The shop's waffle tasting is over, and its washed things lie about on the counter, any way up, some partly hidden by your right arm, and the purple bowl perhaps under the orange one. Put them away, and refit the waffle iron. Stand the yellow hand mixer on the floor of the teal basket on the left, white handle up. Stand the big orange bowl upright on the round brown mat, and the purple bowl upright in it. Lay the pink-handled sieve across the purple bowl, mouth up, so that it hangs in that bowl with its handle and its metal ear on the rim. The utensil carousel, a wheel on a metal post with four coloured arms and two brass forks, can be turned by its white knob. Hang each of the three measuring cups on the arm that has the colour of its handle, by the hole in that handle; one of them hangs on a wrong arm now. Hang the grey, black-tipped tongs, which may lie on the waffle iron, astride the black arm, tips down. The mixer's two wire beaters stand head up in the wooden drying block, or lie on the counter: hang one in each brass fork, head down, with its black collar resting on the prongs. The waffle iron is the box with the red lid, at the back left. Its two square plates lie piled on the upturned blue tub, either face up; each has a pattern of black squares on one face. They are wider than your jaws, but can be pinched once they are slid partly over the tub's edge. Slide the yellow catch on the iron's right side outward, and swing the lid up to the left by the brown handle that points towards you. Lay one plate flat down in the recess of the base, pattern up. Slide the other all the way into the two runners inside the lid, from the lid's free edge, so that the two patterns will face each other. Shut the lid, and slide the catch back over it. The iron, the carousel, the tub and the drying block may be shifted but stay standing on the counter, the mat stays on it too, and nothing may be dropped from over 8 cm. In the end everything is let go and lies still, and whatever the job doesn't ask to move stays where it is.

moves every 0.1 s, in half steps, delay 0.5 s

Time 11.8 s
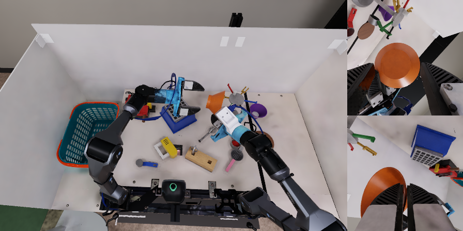C559 R540668347465554577423530444005 L526659363596524514511421560074

L499502492
L498502494
hold
hold
hold
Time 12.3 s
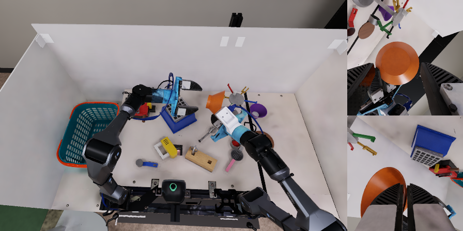C559 R540668347465554577423531444005 L525659362596524514511421560074

hold
R528518496497502484496
R557538490492504467496
R587554481485506451496
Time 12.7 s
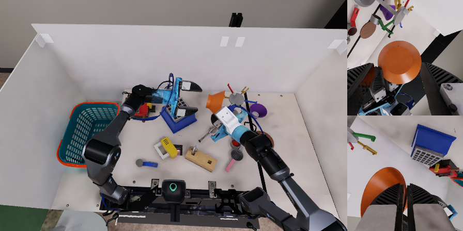C559 R540668348465553577423531444005 L525659362596525513513420559074

R608560475482508443496
R618558467480510443496
R625554464478512442496
R625550456475514444496
R627546450475516444496
R626542448473516446496
